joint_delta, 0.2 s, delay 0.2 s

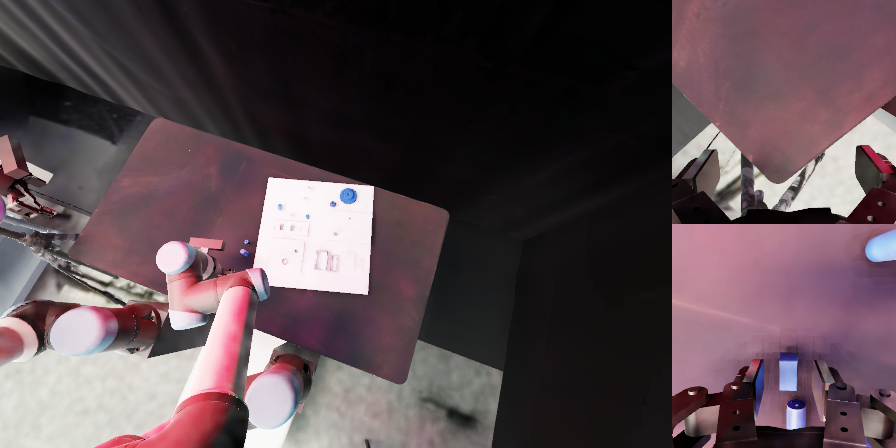R joints -148 -89 140 -140 -90 20, 230 51 36, -1 0 -100, 21 -98 0, 32. L joints -169 -117 116 -90 -90 53, 271 440 298, 0 0 -100, -67 -75 0, 85. Camera 216 -334 976, 29 9 -95, 30 -96 0

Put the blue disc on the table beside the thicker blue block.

R404437460598499404516
